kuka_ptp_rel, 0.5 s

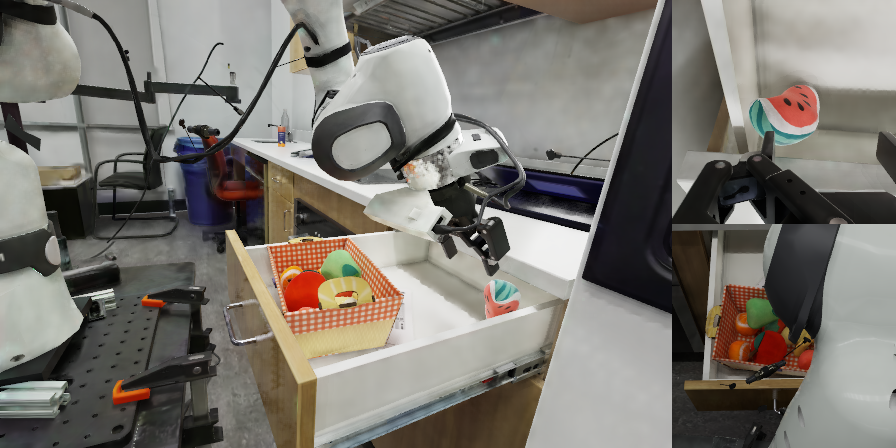R joints -32 26 23 -136 8 192 -30, 623 -93 184, 54 2 -84, -12 99 -6, 77. Camera 240 -469 387, 35 89 -29, 94 -35 5

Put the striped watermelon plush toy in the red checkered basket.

PTP_REL {A1 7.55, A2 9.61, A3 -6.42, A4 8.40, A5 0.14, A6 2.01, A7 0.22}
GRIP(76.5)
